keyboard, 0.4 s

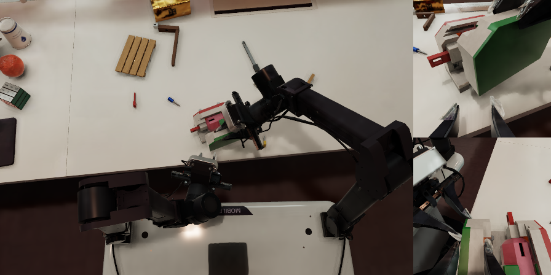R 45 776 281, -78 55 -30, -36 0 93, 24. L -3 855 228, 22 32 92, 97 0 -23, 34. Camera 902, 0 95 33, 100 1 0

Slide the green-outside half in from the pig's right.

R> a1 f15 w6 x24
